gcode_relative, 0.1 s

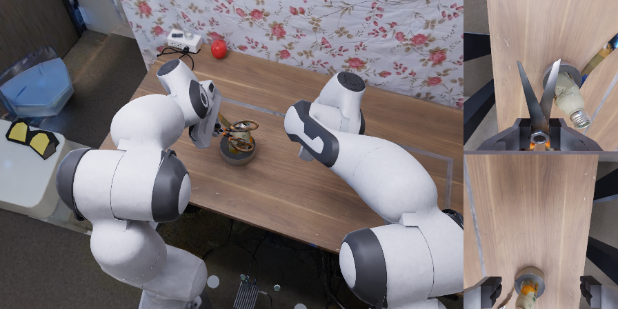R 500 -4 278, 0 21 -98, -100 0 0, 78. L 467 272 239, 6 -41 -91, 99 14 0, 17. Camera -143 2 1225, 47 17 -86, 33 -94 0

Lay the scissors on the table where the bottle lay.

T1 G91 G1 X0.0 Y0.0 Z0.0 A0.0 B0.0 C0.0 S78.0
T2 G91 G1 X1.5 Y-8.0 Z-0.8 A-0.2 B0.1 C-0.3 S9.8
